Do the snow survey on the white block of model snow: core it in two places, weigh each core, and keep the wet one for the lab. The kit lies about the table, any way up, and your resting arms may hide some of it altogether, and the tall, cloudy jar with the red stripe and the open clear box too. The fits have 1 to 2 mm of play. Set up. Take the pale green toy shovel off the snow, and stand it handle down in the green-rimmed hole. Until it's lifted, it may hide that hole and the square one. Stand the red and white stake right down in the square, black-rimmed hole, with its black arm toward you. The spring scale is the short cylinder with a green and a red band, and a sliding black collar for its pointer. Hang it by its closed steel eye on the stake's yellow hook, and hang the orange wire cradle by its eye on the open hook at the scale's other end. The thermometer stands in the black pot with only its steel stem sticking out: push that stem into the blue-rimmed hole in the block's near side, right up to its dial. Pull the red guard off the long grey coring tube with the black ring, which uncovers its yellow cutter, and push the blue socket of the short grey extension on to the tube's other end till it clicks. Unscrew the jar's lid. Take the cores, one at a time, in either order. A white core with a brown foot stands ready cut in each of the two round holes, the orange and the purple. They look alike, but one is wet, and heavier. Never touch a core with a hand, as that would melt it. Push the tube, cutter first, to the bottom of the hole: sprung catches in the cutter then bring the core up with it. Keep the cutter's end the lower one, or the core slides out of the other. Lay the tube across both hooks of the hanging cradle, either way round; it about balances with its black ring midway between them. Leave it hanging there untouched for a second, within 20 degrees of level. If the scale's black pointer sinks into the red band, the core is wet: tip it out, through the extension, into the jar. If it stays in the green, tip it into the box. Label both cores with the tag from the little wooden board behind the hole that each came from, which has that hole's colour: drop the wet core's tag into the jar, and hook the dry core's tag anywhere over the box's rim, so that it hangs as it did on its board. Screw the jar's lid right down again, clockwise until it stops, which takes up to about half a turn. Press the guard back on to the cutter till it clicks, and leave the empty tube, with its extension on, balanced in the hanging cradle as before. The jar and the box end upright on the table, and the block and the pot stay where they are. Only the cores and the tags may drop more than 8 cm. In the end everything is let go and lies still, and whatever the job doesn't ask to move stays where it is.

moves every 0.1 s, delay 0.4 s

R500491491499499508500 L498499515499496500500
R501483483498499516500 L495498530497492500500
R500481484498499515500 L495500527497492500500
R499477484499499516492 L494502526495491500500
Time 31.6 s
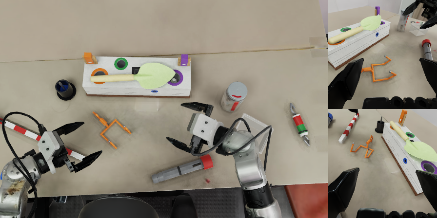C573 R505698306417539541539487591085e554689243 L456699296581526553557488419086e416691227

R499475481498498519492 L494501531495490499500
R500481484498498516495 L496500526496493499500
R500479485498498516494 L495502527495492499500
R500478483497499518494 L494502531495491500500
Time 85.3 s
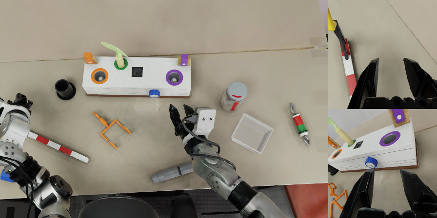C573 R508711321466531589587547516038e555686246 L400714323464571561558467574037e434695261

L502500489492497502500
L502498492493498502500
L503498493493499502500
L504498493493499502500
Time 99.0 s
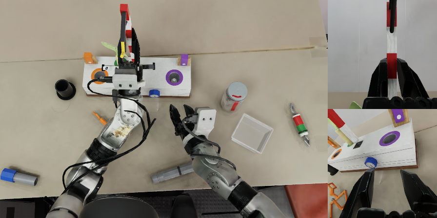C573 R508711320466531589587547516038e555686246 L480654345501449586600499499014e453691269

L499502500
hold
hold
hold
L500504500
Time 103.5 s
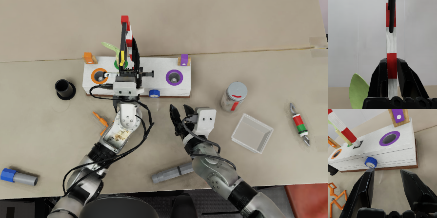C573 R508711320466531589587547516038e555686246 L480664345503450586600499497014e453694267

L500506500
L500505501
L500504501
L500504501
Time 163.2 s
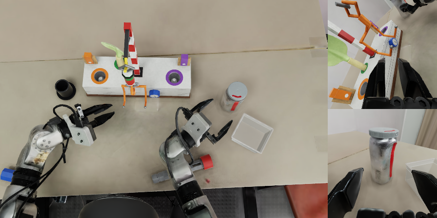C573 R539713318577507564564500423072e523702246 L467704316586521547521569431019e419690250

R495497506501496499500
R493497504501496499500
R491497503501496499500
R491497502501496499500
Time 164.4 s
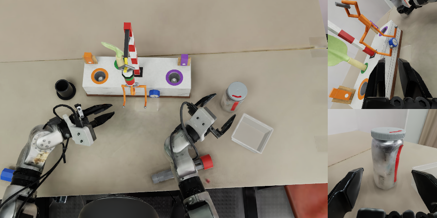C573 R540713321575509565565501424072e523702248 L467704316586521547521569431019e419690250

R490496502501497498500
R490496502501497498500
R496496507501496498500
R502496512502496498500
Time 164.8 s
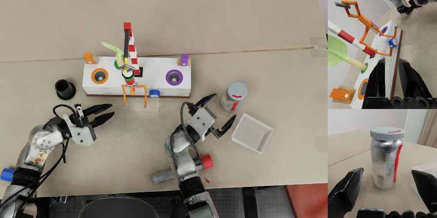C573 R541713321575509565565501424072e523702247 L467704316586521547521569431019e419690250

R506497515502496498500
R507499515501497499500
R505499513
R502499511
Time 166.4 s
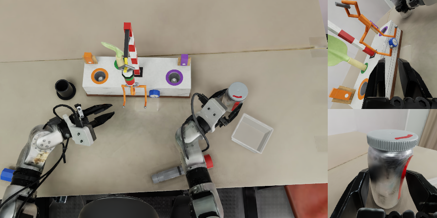C573 R547714327575508565565501424050e525700253 L467704316586521547521569431019e419690250

R491480502501496499490
R491489502501497498490
R492495501501497498490
R492496501501497498490
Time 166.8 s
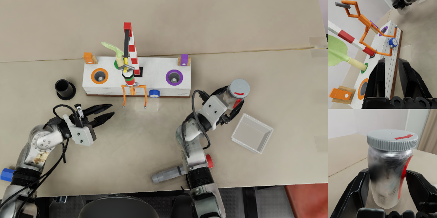C573 R547707328575508565566501425050e526700252 L467704316586521547521569431019e419690250

R491496502501497498490
R492496502501497498490
R491496502501497498490
R491496502501497498490
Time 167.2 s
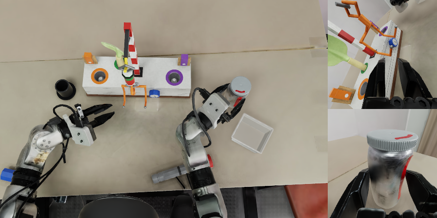C573 R547705328575508566566501425050e527700252 L467704316586521547521569431019e419690250

R491496502501497498490
R491496502501497498490
R491495502501497498490
R491495502501497498490
R493495501501497498490
R494496501
R494496501
R495497501
R495497501
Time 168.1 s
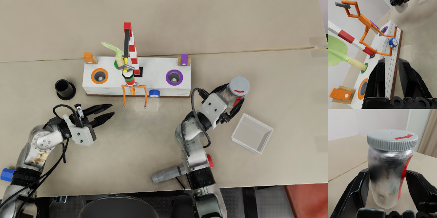C573 R547705328574508566566500425050e527700252 L467704316586521547521569431019e419690250

R495497501
R495497501
R495497501
R496497501
R498498500
hold
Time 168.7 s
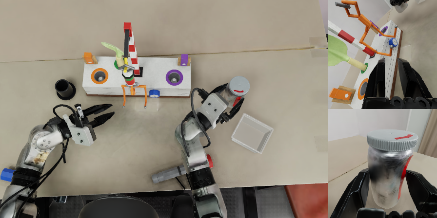C573 R546705328574508567567500426050e527700252 L467704316586521547521569431019e419690250

hold
hold
hold
R494496497498493498490 L503498493506503503505
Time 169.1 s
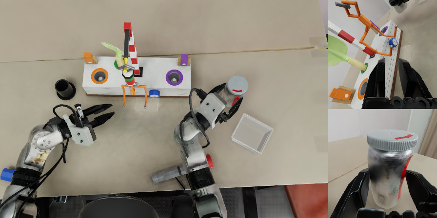C573 R545704328573507567568500426050e527700252 L467704316586521547521569431019e419690250

R488493495495486496490 L505495487512507507505
R483491493492481495490 L507493482517510510508
R480492494491479495490 L508491481519511510505
R480493494491479495490 L508492481519511510507
R480494493491479495490 L509492482519511510505
R480495492491479496490 L508492483518511510508
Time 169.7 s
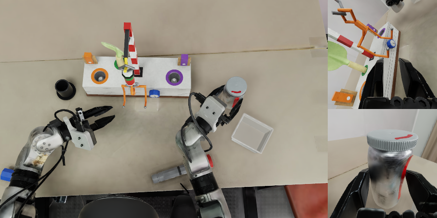C573 R543702326565506576576493436050e531700248 L467703313587522544512577437025e418689249

R481495492490479496490 L508492484518512510506
R482496492490479496490 L507492485518512510508
R483497491490480495490 L508493486518512510505
R485498490491481495490 L508492487518511510507
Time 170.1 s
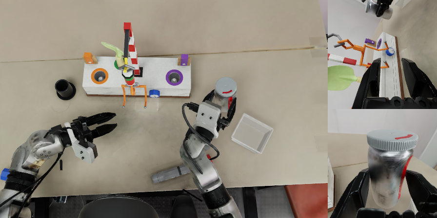C573 R538700324547509588587482455050e538700244 L470701307589523538498588453033e416688248

R485498491491480495490 L508492488518511510505
R485498491491480495490 L507492489518511510508
R486498491491481495490 L507492489518512510506
R486499490491481496490 L506493490518512511508
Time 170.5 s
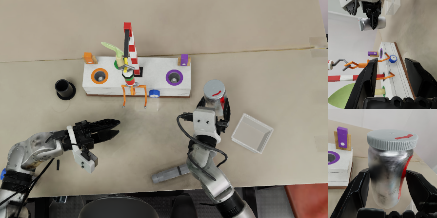C573 R531698321524517595594472481050e546696241 L472699302591527531481594473042e415687248

R487500490490481495490 L507493491517512511506
R487499491491481495490 L507493493517511511508
R487499491491482495490 L507493494516511511506
R487499492491482495490 L506494495516511511507
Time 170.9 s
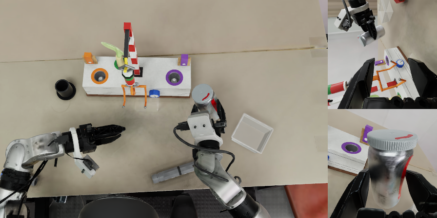C573 R525697318501526597593464508050e553690240 L475696298591532524468595497052e415686250

R487499492491482495490e514474506 L506495495516511512505
R488500492491481495490e513473506 L506496496516511512505
R487501491491481496490 L507496497515511513500
R487502492491482496490 L507496499515511513500
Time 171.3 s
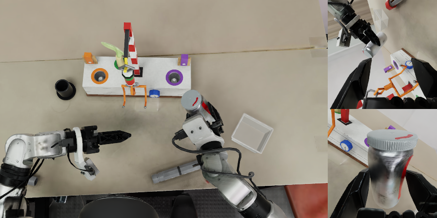C573 R519697314478539590583459538050e559682241 L478693296590541518456587524062e415683254

R488501493492482495490 L507496500514511513500
R489502493491482495490 L506497501514511514500
R490502494492482494490 L506497502513511514500
R490502494492482494490 L507497503513510514500
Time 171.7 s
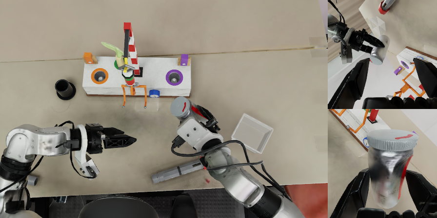C573 R514698311462548579570459559050e562674244 L480690295586549516450575544067e416680258

R491503494492483494490 L507497505513509514500
R491504494492483494490 L504500504508505510500e503483510
R491505494492483494490 L501503503503502505500e498488503
R492505495493484494490 L500503502
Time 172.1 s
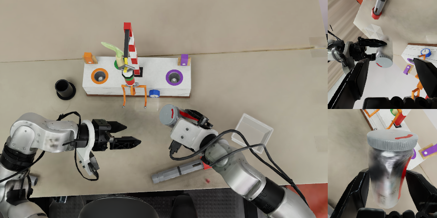C573 R508698307448559562549462578050e563669248 L482688295579560514447556563067e418675265

R493505496493486495490 L502500502
R495503498495489496490 L501499502
R499501502497495498490 L500499502
R499499503498496499490 L500499503
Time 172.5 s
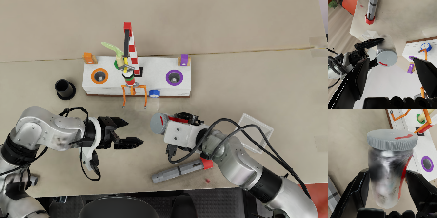C573 R503700303440569541526467591050e562667253 L483687296573567515446544572067e419670268

R498499503498495499490 L500499503e496493499
R496498503498494498490 L501499503e496492498
R496499502497494498490 L501499503
R497498503498496499490 L502499502
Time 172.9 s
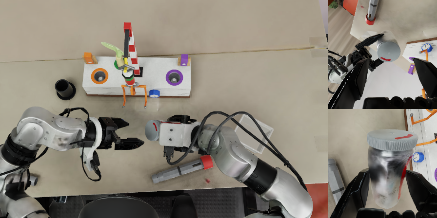C573 R500702300439574527510473596050e560666257 L483688296573567514446544572067e419669268

R500497504 L501498503
R501496506 L500498503
R501494507 L500498503
R502494508 L500498503
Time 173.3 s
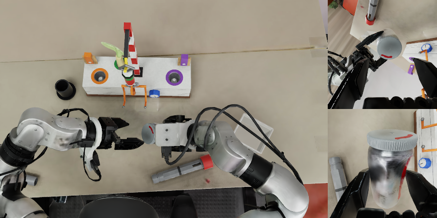C573 R498703299439577518500477597050e558666259 L483688296573567514446544572067e418668268

R502494508 L501498503
R502494508 L501498503
R501494507 L501498503
R501494507 L501499502
R501494507 L500499502
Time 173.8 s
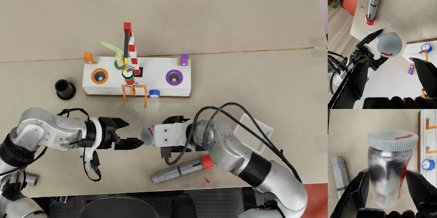C573 R498704298439578516498478598050e558666260 L483688296573567514446544572067e418668268

R501494507 L500499502
R501494507 L500499502
R501494507 L500499502
R501496504 L500499502
R500498502 L500499502
L500499502
hold
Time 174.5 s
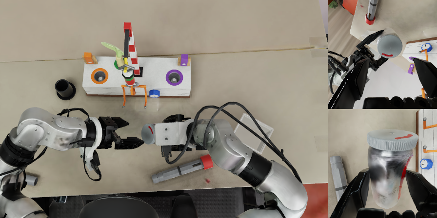C573 R498703299439577518499477597050e558666260 L483688296573566515446544572067e418668268

hold
L507505503
L512510504500498499500
L513511504
L510511504
L509509502
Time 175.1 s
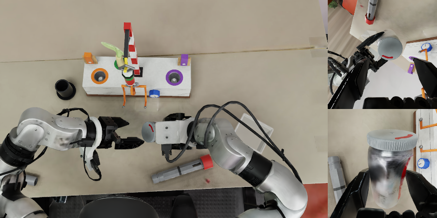C573 R498703300439577519500476597050e558666260 L484688296573566515446544572067e418668268

L508509502500499500500
L506509502
L505506502
L505506501
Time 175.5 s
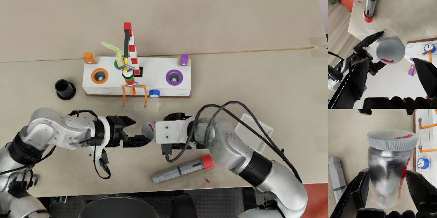C573 R498702300439577519500477597050e558666260 L488691298574565516445544571067e421671269

L505506501
L506506502
L504506501
L502504500
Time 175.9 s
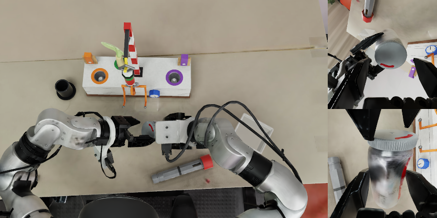C573 R498702300439577519500477597050e558666260 L490693298574565517445544570067e422672270

L501503500
L501502499500499501460
L501502499500499501460
L501501498500500500460
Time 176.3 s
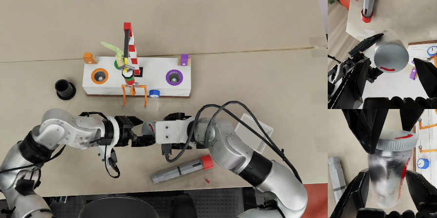C573 R498702300439577519500477597050e558666260 L491694299574565517444544570067e423673271

L500501499500500500460
L500502499500500500460
L500501499500500501460
hold
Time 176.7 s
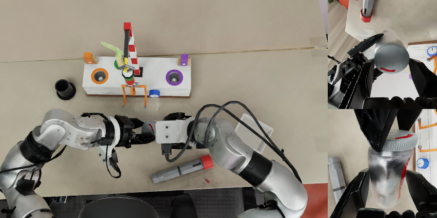C573 R498702300439577519500476597050e558666260 L492694299574565518444544570050e423673271

hold
hold
hold
hold
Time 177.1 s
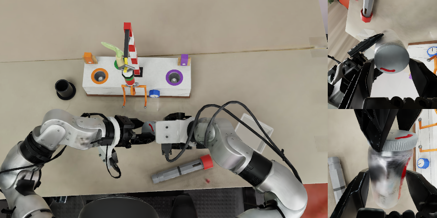C573 R498703300439577519500477597050e558666260 L492694299574565518444544570050e423674270

L500501499486488496490
L500501500471475493490
L500501501460465490490
R500499502 L501500501457463488490
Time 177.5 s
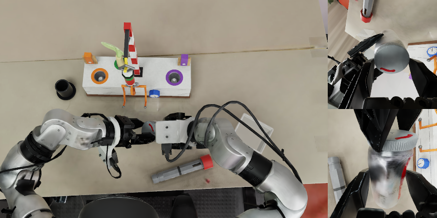C573 R498703300439577519500477597050e558666260 L492694299573566518444544570050e423674270

L500500500457463488490
L500499499457464489490
L500499499457463489490
L501498499458463489490
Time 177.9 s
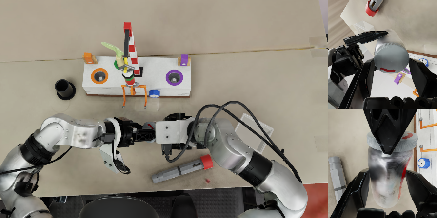C573 R498703300439577518500477597050e558666260 L492694299573566518433565536050e422675269

L501498499458463488490
L501498500459463488490
L501498500459463488490
L501498500459463489490
